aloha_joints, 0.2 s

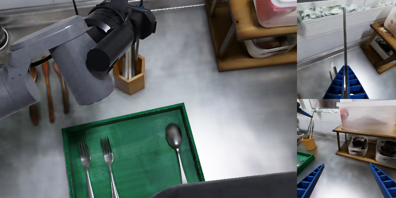R joints 22 -11 -61 -110 73 -81 15, 246 -409 204, 90 37 -25, 38 -93 -1, 101. L joints -71 47 -58 -105 36 56 29, 543 1 252, 71 -38 -59, -41 -91 10, 5. Camera 140 28 841, 31 -4 -95, -12 -99 0
[-1.235, 0.827, -1.021, -1.836, 0.634, 0.982, 0.511, 0.05, 0.391, -0.201, -1.071, -1.921, 1.278, -1.422, 0.264, 1.00]

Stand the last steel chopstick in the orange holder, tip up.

[-1.160, 0.831, -1.025, -1.888, 0.503, 0.958, 0.455, 0.00, 0.391, -0.201, -1.071, -1.921, 1.278, -1.422, 0.264, 1.00]
